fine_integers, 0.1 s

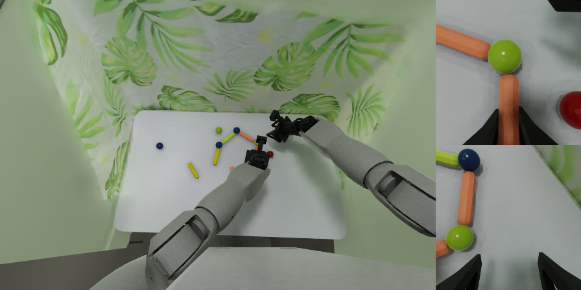R 621 -179 66, 33 53 -78, 85 -53 0, 55. L 520 -110 19, 59 -14 -79, -22 -98 1, 18. Base. Head 0 66. Camera 159 63 984, 39 1 -92, 0 -100 -1
62057,-17913,6621,-23540,-13048,-8247,5453,52025,-10992,1936,28848,-3114,9791,1832,0,0,0,7,11534

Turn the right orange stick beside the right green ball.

62082,-17923,6632,-23546,-13044,-8252,5524,52033,-10697,1821,28871,-3121,9794,1070,-2,1,1,0,11546
